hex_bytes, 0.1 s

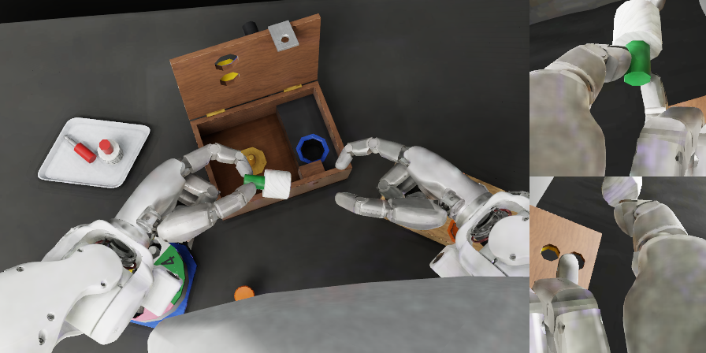R 97 713 192, -96 27 -6, -8 -46 -88, 44, tips -51 -71 198, -48 -122 197, -22 -77 97, -3 -81 92, 17 -86 82. L -19 693 192, 99 10 12, -16 51 85, 15, tips -40 89 191, -39 111 191, -17 81 98, 1 83 91, 21 85 83. Camera 899, 0 96 27, 100 0 0

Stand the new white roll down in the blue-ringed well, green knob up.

8627A779D84192E7498508008008008008008008008008008008008008008008007F883F852818934909FFF800800800800800800800800800800800800800800800
